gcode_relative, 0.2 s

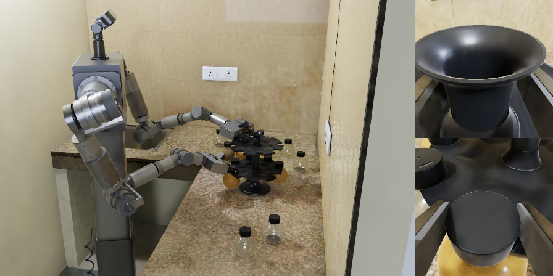R 533 54 117, 83 38 -41, 40 -92 -3, 40. L 651 55 249, 64 -75 -16, -76 -65 -1, 38. Camera 178 -1766 933, 13 93 -34, 99 -14 0

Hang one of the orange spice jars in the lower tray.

T1 G91 G1 X0.5 Y1.7 Z0.0 A0.6 B-0.5 C0.0 S35.9
T2 G91 G1 X0.0 Y0.0 Z0.0 A0.0 B0.0 C0.0 S34.4
